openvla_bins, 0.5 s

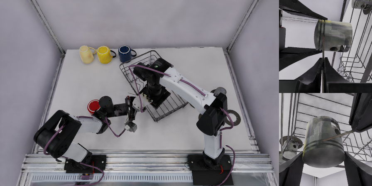R 88 11 872, 1 48 88, -75 -58 32, 59. L 23 35 869, 99 -13 5, 4 62 78, 2. Camera 954, -3 -51 -86

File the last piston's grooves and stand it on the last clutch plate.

128 128 128 129 127 128 54 128 127 128 128 128 128 0
